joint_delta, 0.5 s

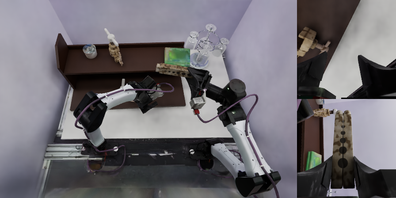R joints 14 46 49 2 -51 -84, 256 -128 404, 43 90 5, 3 -6 100, 44. L joints -43 98 67 -39 4 14, 253 70 70, 18 -27 -95, -85 -52 -2, 70. Camera -167 39 971, 46 0 -89, 3 -100 2

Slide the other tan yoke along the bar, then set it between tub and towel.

R500500500500500500456 L695363371657678713500
